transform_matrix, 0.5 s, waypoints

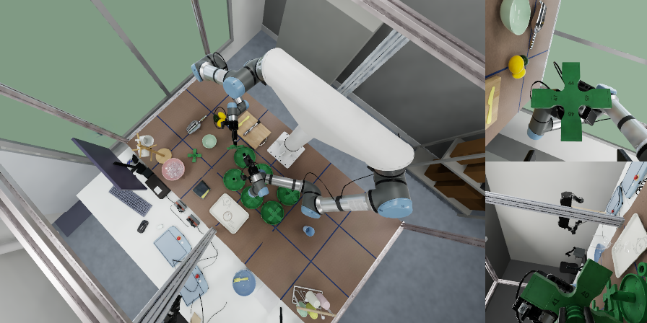R 339 -322 328, 68 74 -4, 9 -14 -99, 24. L 347 -208 352, -41 -91 -9, 28 -22 94, 88. Camera 554 -51 1503, -13 -12 -98, -67 74 0
right matrix: 0.731 0.093 0.676 0.339 -0.662 -0.144 0.735 -0.322 0.166 -0.985 -0.044 0.328; gripper: 0.024
left matrix: 0.871 0.277 -0.406 0.347 -0.355 -0.216 -0.910 -0.208 -0.340 0.936 -0.090 0.352; gripper: 0.088

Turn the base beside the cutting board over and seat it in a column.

right matrix: 0.730 0.098 0.677 0.342 -0.663 -0.143 0.735 -0.321 0.169 -0.985 -0.039 0.330; gripper: 0.000
left matrix: 0.871 0.279 -0.406 0.348 -0.355 -0.216 -0.910 -0.208 -0.341 0.936 -0.089 0.353
